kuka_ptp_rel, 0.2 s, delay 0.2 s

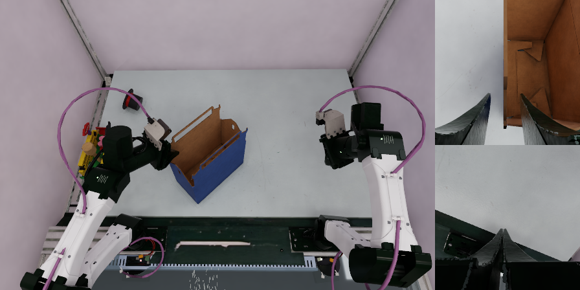R joints -6 60 67 -73 -15 -28, 197 -300 203, 43 20 -88, 42 -91 0, 0. L joints -16 42 42 -26 28 15, 232 170 223, 64 -66 -40, -73 -68 -2, 33. Camera -163 11 941, 49 3 -87, 0 -100 -3

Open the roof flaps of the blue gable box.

L: PTP_REL {A1 0.25, A2 0.04, A3 0.00, A4 -0.02, A5 0.23, A6 0.13}
L: GRIP(34.4)
